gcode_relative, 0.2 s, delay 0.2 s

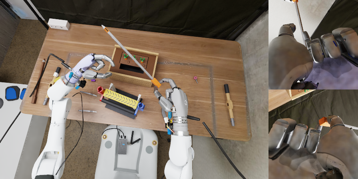R 523 -132 314, 58 67 -47, -78 62 -8, 17, tips -60 -147 228, -57 -173 229, -30 -142 132, -10 -145 128, 10 -152 121. L 560 67 351, -21 -97 -11, 95 -23 19, 25, tips -55 156 214, -54 191 216, -24 158 120, -4 160 116, 15 166 107. Camera 337 -46 882, 26 2 -96, 8 -100 0

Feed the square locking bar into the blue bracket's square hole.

T1 G91 G1 X0.1 Y15.3 Z-9.5 A-4.6 B-0.7 C3.3 S0.0
T2 G91 G1 X0.0 Y0.0 Z0.0 A0.0 B0.0 C0.0 S24.5
